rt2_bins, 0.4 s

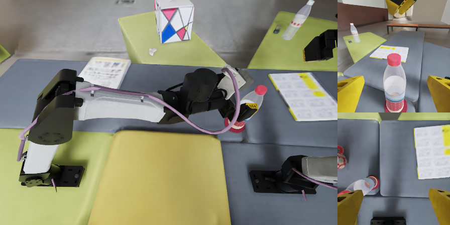R 277 -444 318, 45 1 -89, 1 -100 0, 94. L 217 -238 231, 32 -94 -11, -95 -33 0, 93. Camera -79 -18 573, 54 2 -84, 3 -100 -1

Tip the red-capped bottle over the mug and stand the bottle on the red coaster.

0 128 128 128 128 128 128 0 128 128 129 128 128 128 1
